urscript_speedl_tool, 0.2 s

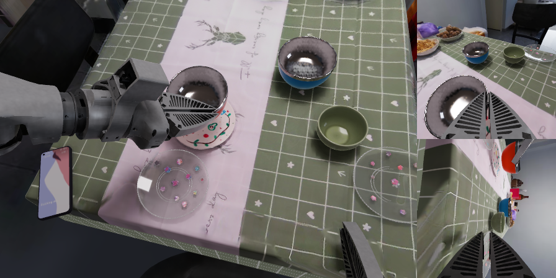R 170 508 89, 6 37 93, 3 -93 37, 12. L -51 465 303, 67 65 36, 40 9 -91, 5. Camera 563, -10 88 47, 99 11 0

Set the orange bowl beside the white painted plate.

speedl(in_tool([-0.063, 0.001, 0.006, 0.03, -0.43, 0.17]), a=5) # right
rq_move(227) # right
speedl(in_tool([0.080, 0.078, 0.090, -0.28, 0.06, 0.24]), a=5) # left
rq_move(255) # left
